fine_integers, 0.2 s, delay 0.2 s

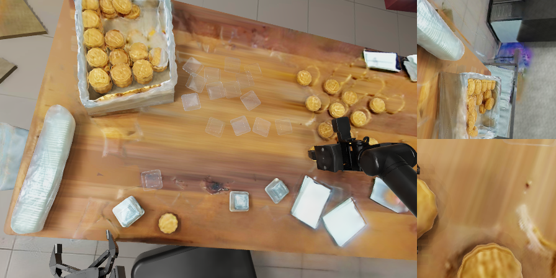R 398 -600 18, 20 -4 -98, -17 -98 1, 66. L 463 227 232, 96 -15 -25, -15 -99 2, 105. Camera 481 37 948, 12 -25 -96, -37 -91 19
39770,-60042,1751,30905,-2692,3188,6625,46256,22665,23173,23988,-1601,18563,10460

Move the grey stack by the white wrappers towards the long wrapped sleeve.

39029,-59845,7087,30920,-2680,3166,6811,46257,22665,23173,23988,-1601,18563,10460
